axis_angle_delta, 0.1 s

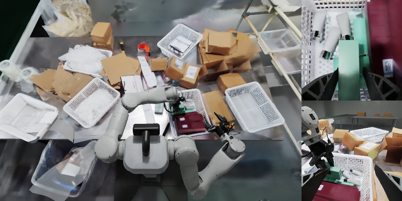R 256 -413 290, 90 34 -28, 35 -94 -1, 82. L 412 -238 95, 4 -34 -94, -99 -11 0, 41. Camera -160 -40 1326, 46 2 -89, 0 -100 -2

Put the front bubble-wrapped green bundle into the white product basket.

left position: 0.1 -0.3 0.3; rotation: -0.74 -0.46 -0.49 0.5; gripper: 4.2
